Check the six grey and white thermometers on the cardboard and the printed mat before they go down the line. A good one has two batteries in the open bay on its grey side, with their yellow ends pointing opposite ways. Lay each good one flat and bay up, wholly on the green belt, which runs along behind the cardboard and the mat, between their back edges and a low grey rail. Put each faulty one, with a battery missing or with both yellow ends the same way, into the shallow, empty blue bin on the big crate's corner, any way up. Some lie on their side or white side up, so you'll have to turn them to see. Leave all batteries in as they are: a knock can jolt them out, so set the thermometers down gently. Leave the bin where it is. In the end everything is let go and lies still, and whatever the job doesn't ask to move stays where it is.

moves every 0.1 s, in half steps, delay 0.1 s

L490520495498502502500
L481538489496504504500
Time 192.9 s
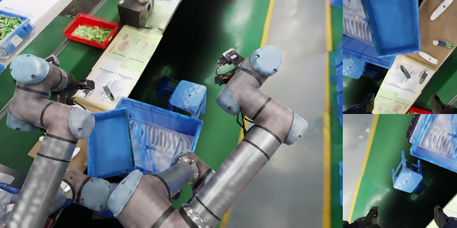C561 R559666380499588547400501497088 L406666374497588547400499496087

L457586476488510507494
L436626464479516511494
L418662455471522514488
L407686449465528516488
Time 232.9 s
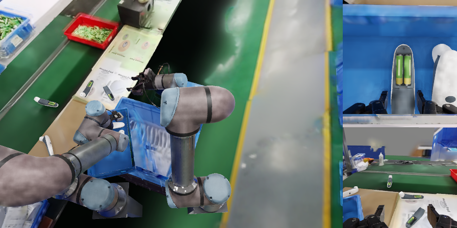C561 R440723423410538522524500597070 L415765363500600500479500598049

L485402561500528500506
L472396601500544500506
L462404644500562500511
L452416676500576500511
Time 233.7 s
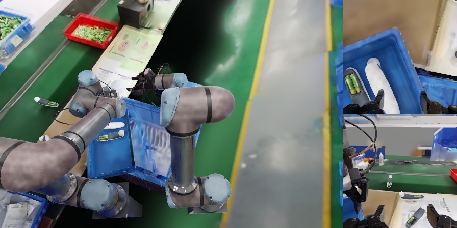C561 R440723423410538522524500597070 L407746395500600500528500596065

L440554713500594500500
L440578707500592500500
L443596703500586500500
L443608699500580500500
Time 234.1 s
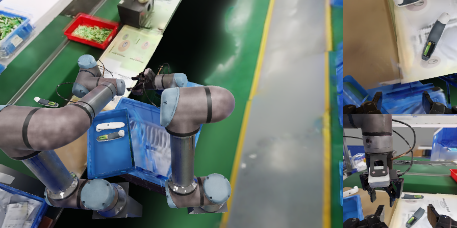C561 R440723423410538522524500597070 L400753420499600500563500578066

L448608685500564500500
L450606674500550498500
L460588640500532498500
L468570608500520500500
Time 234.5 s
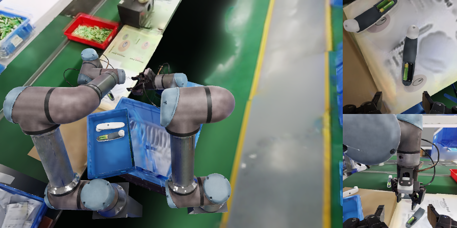C561 R440723423410538522524500597070 L394765443500600500581500559066

L478548571500510500500
L486528541
L491516522
L495508510
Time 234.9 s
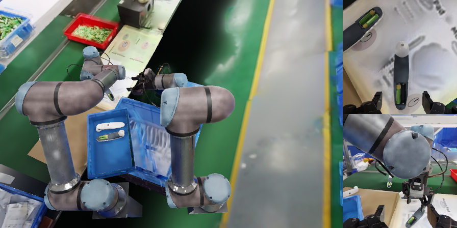C561 R440723423410538522524500597070 L392771451500600500583500555066

L496504506
L496502502
hold
hold
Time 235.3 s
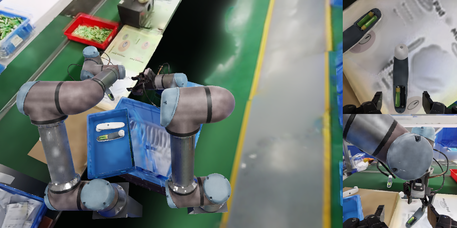C561 R440723423410538522524500597070 L392771451500600500583500555066

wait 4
L496520508
L489540517
L482576527
L478602535
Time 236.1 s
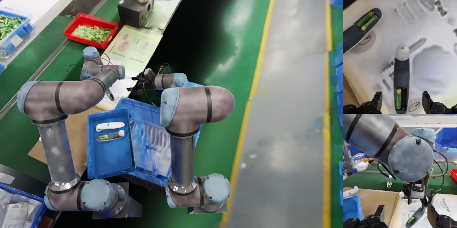C561 R440723423410538522524500597070 L391774452500600500583500555066

L480604527
L487596519
L491576512
L496558506
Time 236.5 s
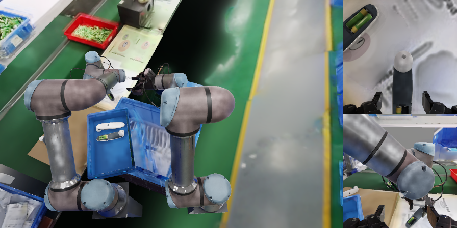C561 R440723423410538522524500597070 L389786455500600500583500555066

L498538504
L500524502
L500512502500502500460
L500506502500502500460
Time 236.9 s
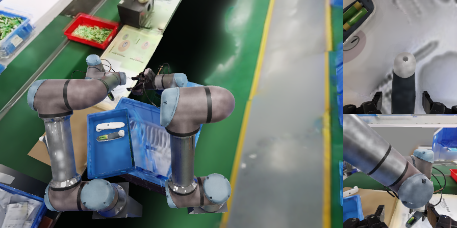C561 R440723423410538522524500597070 L388791456500600500584500555066

L500502502500502500460
hold
L500500502500500500460
L500500500500500500462
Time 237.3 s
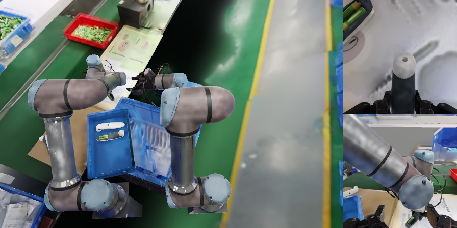C561 R440723423410538522524500597070 L388791456500600500584500554033

L500474500500500500468
L500448500500500500468
L500430500500500500468
L500414502
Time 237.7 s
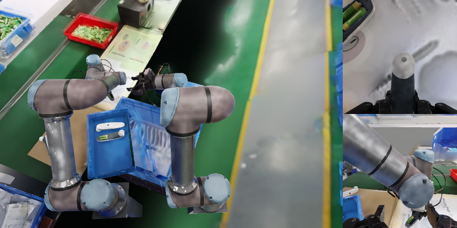C561 R440723423410538522524500597070 L388788456500600499584501554033

L500432502
L500452500
L500470500
L500482500
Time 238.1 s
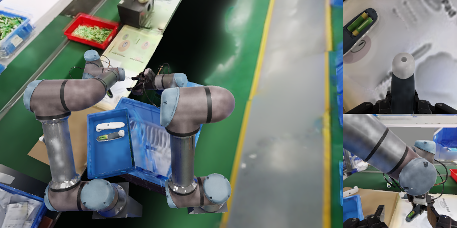C561 R440723423410538522524500597070 L388781456500600499584501554033

L500488502
L500490502
L500492502
L500494502
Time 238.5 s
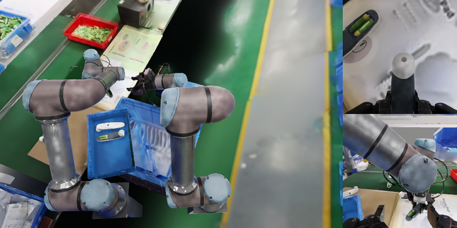C561 R440723423410538522524500597070 L388780456500600500584501554033

hold
hold
hold
hold
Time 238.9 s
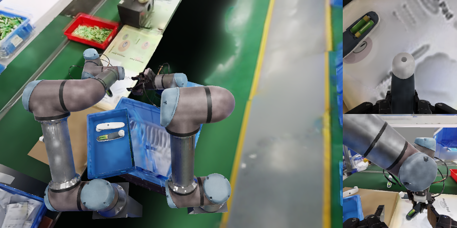C561 R440723423410538522524500597070 L388779456500600500584500554033

hold
L505488484500494500490
L508476468500490500490
L516440429500478500490
L524410397500466500490
L531386368500452500490
L535370346500442500490
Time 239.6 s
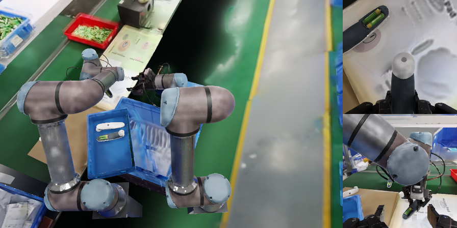C561 R440723423410538522524500597070 L390771447500600500578500563033

L539366330500432500490
L542364322500426500490
L544376312500420500490
L547386304500418500490
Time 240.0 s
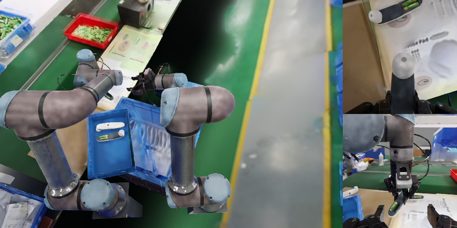C561 R440723423410538522524500597070 L395755427500600500556500583033

L549416294500416500490
L550442284500416500490
L552470279500418500490
L553490275500420500490
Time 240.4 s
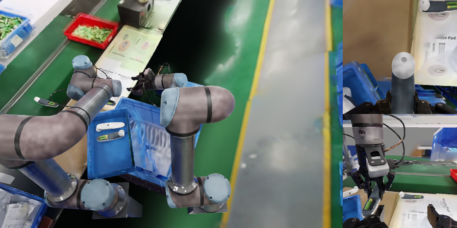C561 R440723423410538522524500597070 L401744402500600500524500597033

L553506273500426500490
L553518273500430500490
L552538277498442500490
L550554282498450500490
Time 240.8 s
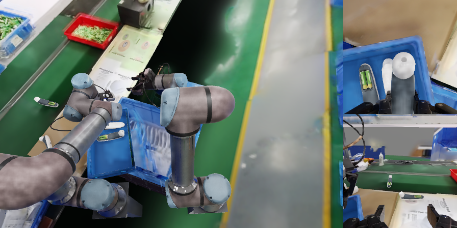C561 R440723423410538522524500597070 L407744375500600501493499600033

L547582310498466500490
L541604338500480500490
L531608384500490500490
L521604419
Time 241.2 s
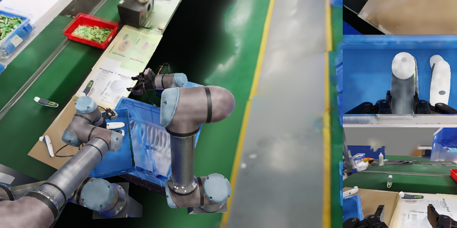C561 R440723423410538522524500597070 L413754353500600500480500598033

L513586451
L506570472
L503554484
L500542492
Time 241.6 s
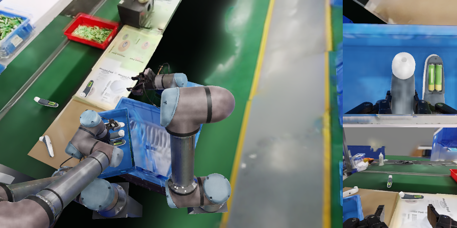C561 R440723423410538522524500597070 L414764348500600501479499598033

L500528494
L500518496
L500510496498500500516
L500506498498500500516
